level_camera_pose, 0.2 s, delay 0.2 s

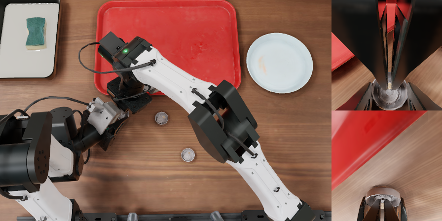R -115 889 279, -27 93 -26, 69 0 -72, 5. L -126 899 268, 63 47 62, 70 -1 -71, 35. Camera 913, 0 95 30, 100 0 0
R471722320473593474569500428005 L468725317563547562570499429035

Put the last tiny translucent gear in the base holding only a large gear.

R472725319474593472569498428000 L468725317563547562570499429029
